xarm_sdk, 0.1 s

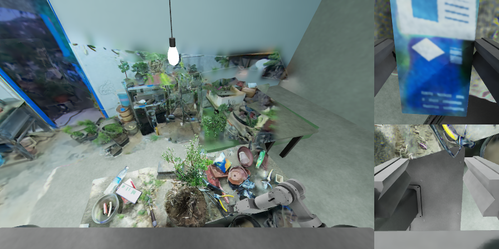R 291 -261 173, 8 21 -97, 0 -98 -21, 49. L 161 453 18, 13 6 -99, 51 -86 1, 65. Base. Camera 105 0 994, 73 0 -68, 0 -100 0
right.set_servo_cartesian([290.8, -260.8, 172.6, -167.6, -4.3, -1.1])
right.set_gripper_position(565)
left.set_servo_cartesian([160.7, 453.1, 17.7, 179.4, -8.1, 30.7])
left.set_gripper_position(744)
base.move(0.0, 0.0, 0.0)

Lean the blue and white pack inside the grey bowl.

right.set_servo_cartesian([290.6, -261.1, 172.6, -167.6, -4.4, -1.1])
right.set_gripper_position(581)
left.set_servo_cartesian([159.5, 451.5, 39.4, 179.4, -8.1, 30.9])
left.set_gripper_position(702)
